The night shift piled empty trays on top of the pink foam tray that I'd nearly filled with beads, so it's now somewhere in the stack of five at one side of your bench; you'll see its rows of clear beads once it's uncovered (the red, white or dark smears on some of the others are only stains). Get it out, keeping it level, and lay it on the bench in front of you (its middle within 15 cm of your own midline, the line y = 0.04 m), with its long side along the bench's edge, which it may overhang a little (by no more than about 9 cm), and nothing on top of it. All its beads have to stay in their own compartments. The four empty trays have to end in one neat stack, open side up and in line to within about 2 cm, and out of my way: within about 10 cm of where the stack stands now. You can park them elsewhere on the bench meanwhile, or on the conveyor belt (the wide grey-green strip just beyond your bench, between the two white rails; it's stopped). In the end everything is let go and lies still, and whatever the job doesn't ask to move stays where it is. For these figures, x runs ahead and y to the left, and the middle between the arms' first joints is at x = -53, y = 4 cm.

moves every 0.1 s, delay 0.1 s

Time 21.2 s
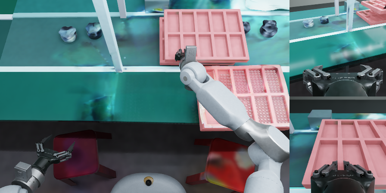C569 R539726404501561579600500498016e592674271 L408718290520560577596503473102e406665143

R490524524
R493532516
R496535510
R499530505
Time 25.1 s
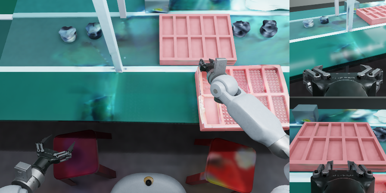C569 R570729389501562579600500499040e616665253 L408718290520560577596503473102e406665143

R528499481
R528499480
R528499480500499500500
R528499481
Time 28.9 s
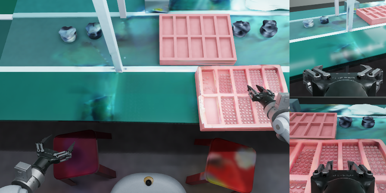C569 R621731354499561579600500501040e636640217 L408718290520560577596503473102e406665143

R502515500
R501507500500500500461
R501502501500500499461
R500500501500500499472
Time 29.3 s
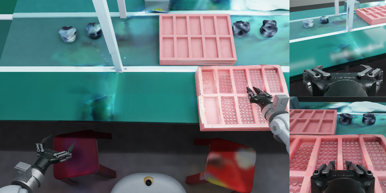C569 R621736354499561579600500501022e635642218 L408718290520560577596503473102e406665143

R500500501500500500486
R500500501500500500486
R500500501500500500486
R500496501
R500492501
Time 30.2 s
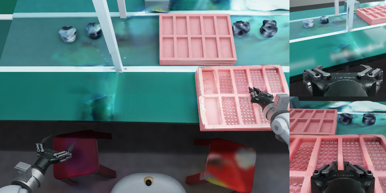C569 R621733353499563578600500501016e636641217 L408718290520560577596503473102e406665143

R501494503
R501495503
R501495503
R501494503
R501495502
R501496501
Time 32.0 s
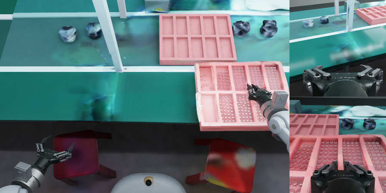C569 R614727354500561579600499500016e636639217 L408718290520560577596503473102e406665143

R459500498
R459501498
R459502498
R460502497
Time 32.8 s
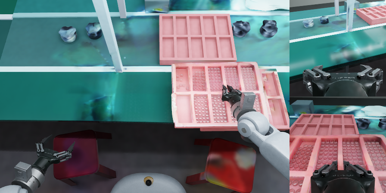C569 R586727353500561579600500500016e633650222 L408718290520560577596503473102e406665143

R459503497
R459503497499500501490
R459503497
R459503497
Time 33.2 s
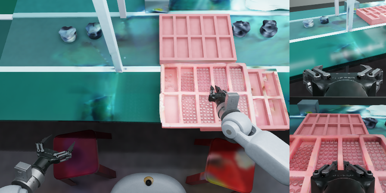C569 R572727353501562579600500499016e629658227 L408718290520560577596503473102e406665143

R459503496e483530510
R459503497e481531510
R459503497
R460502497
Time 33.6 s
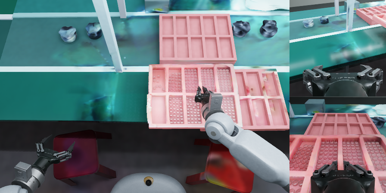C569 R557728352501562579600500499016e623669232 L408718290520560577596503473102e406665143

R459503496
R459503497
R459503497500499500490
R460503497e472526513
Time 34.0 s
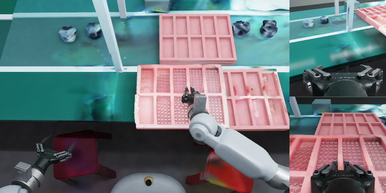C569 R543729352501562579600500499016e615677238 L408718290520560577596503473102e406665143

R460503497e471525512
R461504496
R461503497
R459504496
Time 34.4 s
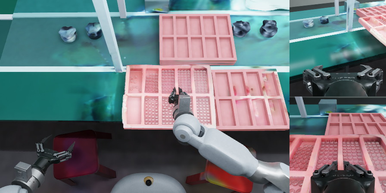C569 R529729351501562579600500498016e605686243 L408718290520560577596503473102e406665143

R461507497500500500490
R462511497
R466519497
R471525497
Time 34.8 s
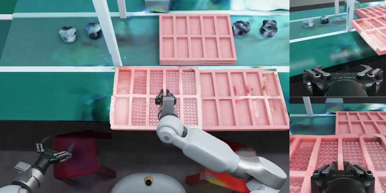C569 R515732351502561579600500498016e594692247 L408718290520560577596503473102e406665143

R480531497
R485534496
R492528497e488511490
R494523497e491510490
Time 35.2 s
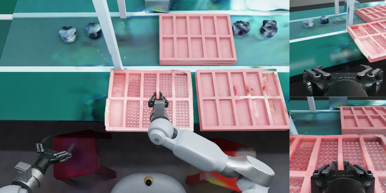C569 R508742351502561579600500498016e588696248 L408718290520560577596503473102e406665143

R496516497
R498511498
R496508498
R496508497
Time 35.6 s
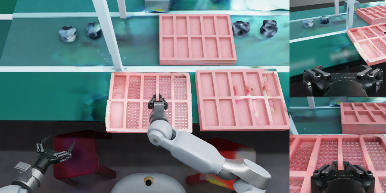C569 R508748351502561579600500497016e586698246 L408718290520560577596503473102e406665143

R495505497500499500526
R496503497500499500526
R495502497499499500522
R496503497499499500506
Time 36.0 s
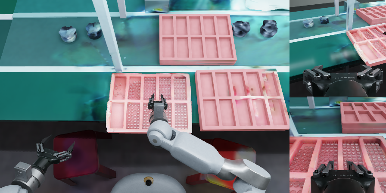C569 R508748351502561579600500497037e586698246 L408718290520560577596503473102e406665143

R496497497
R497491497
R498481498
R499476500
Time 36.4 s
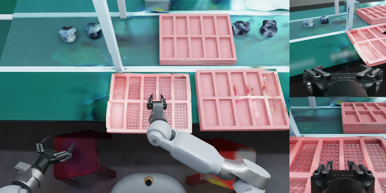C569 R507746350501562579600500498040e585698246 L408718290520560577596503473102e406665143

R499484500e498502498
R499495499e497503496
R498503497
R497502498
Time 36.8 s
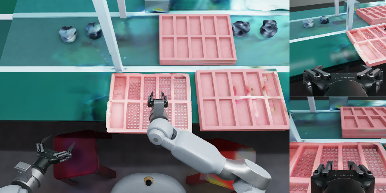C569 R508740351502561579600500498040e586698246 L408718290520560577596503473102e406665143

R497502498
R498501498
R499501499
hold
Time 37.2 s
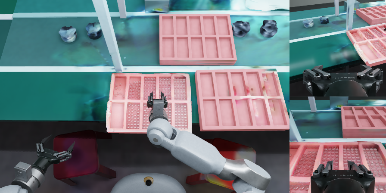C569 R507741351501561579600500498040e585698246 L408718290520560577596503473102e406665143

hold
R503500508
R507499518
R513497529
R516496534
R519497536
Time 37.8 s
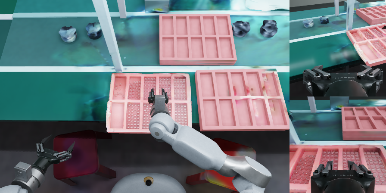C569 R509741357500562579600501499040e585697249 L408718290520560577596503473102e406665143

R519497536
R519497536
R519497536
R518496536
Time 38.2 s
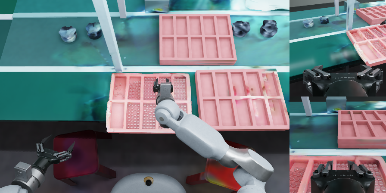C569 R515740371500562579600501499040e586693254 L408718290520560577596503473102e406665143

R517496535
R517496535
R517497535
R517497535
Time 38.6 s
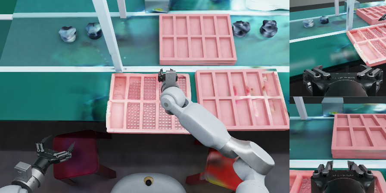C569 R521739384500562579600501499040e585689260 L408718290520560577596503473102e406665143

R517497535e498484520
R518496536e497483521
R518496536
R512498521
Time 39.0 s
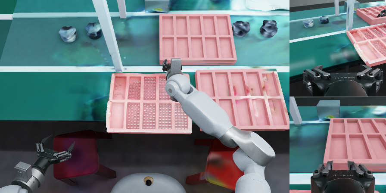C569 R526738397500562579600501499040e584684267 L408718290520560577596503473102e406665143

R510499518
R508500519
R511497522
R508499513
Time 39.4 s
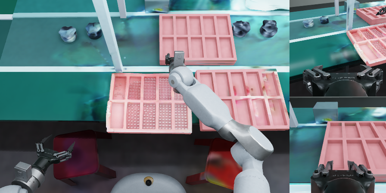C569 R530737405500562579600501499040e582681272 L408718290520560577596503473102e406665143

R506500510e500489509
R505500510e500488510
R508497512
R508498510
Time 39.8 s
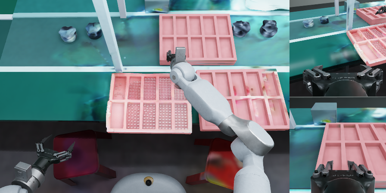C569 R532737409501562579600501499040e581678275 L408718290520560577596503473102e406665143

R504499508
R503498507
R503498507
R503499506
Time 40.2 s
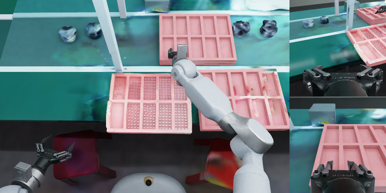C569 R533737412501562579600501498040e580676277 L408718290520560577596503473102e406665143

R503499506
R503499504e502492505
R502499502e503492504
R503499502
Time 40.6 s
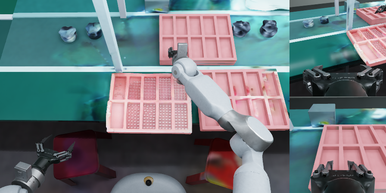C569 R533737414500562579600501499040e580675278 L408718290520560577596503473102e406665143

R504499501
R503499501
R503499501
R502499501
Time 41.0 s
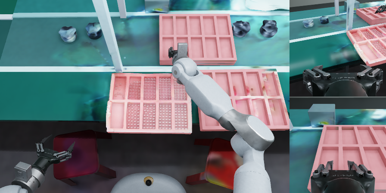C569 R534737414501562579600501498040e580674278 L408718290520560577596503473102e406665143

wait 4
R501509500
R501517500
R499525499
R497526499
R498517499
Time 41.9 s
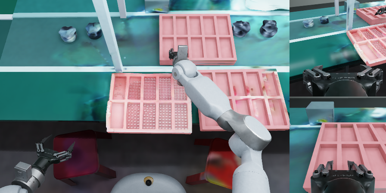C569 R535743414501561579600500498040e579675278 L408718290520560577596503473102e406665143

R499508498500500500461
R498501499500500500461
R497501499500500500472
R498501499500500500486
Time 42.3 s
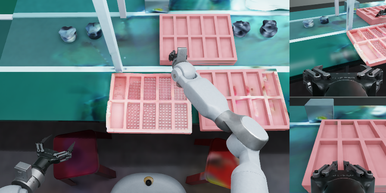C569 R535745414502561579600500498016e577676278 L408718290520560577596503473102e406665143

R498501499500500500486
R498501499499500500486
R499494499
R499487500
R502478497
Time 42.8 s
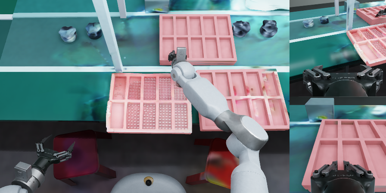C569 R534745414502562578600500498016e578676278 L408718290520560577596503473102e406665143

R505471495
R503479497
R500489501
R499497501
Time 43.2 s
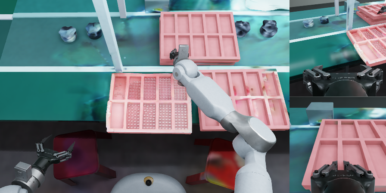C569 R535738412502562578600500498016e582674277 L408718290520560577596503473102e406665143

R500497501
R501497501
R501497501
R501498501
R501498501
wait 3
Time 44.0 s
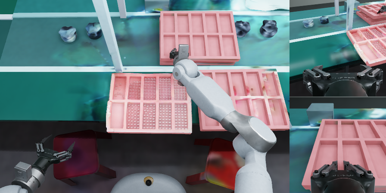C569 R535737412502562579600500498016e582674277 L408718290520560577596503473102e406665143

hold
R502494497
R503488495
R508488484
R511492475
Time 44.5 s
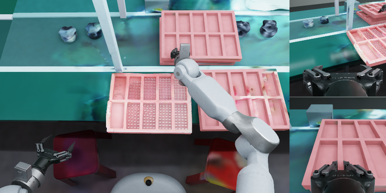C569 R537734410502562579600500497016e585674275 L408718290520560577596503473102e406665143

R514498468
R513499467
R513499467
R514500468
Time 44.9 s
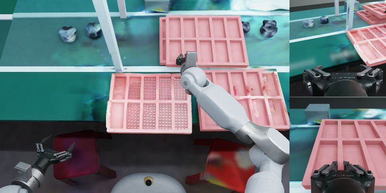C569 R543733399502562578600500497016e596675267 L408718290520560577596503473102e406665143

R514500468
R514500467
R514500467500499500490
R514501467
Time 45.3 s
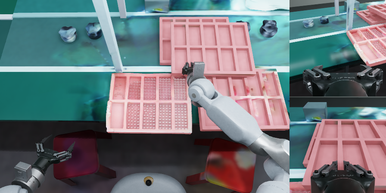C569 R549732386502562579600500497016e606675258 L408718290520560577596503473102e406665143

R514501467
R514501467500499500490
R514501468
R515501468
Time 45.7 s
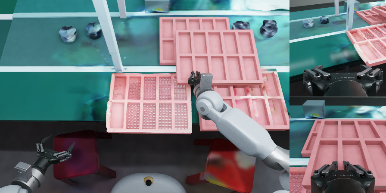C569 R555732373502562579600500498016e615672247 L408718290520560577596503473102e406665143

R514501467500499501490
R515501467
R515502467
R514501467500498500490
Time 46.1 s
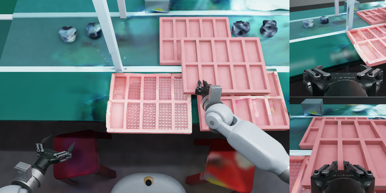C569 R562732361501561579600500499016e623667237 L408718290520560577596503473102e406665143

R514501467
R515502467e514485471
R514503466e512485472
R514502466
